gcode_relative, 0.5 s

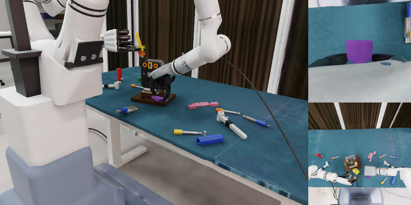R 332 -96 80, -24 8 -97, 12 99 5, 39, tips -11 95 124, -26 125 149, -24 69 86, -40 74 73, -55 78 62. L 329 9 254, 66 -71 -23, -71 -69 11, 39, tips -12 93 123, 3 128 151, 10 72 83, 28 75 80, 45 79 71. Camera -314 -648 377, 70 63 -35, 67 -74 0

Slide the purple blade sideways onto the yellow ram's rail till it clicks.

T1 G91 G1 X-10.9 Y8.5 Z47.8 A3.6 B16.9 C-9.4 S0.0
T2 G91 G1 X0.0 Y0.0 Z0.0 A0.0 B0.0 C0.0 S0.0
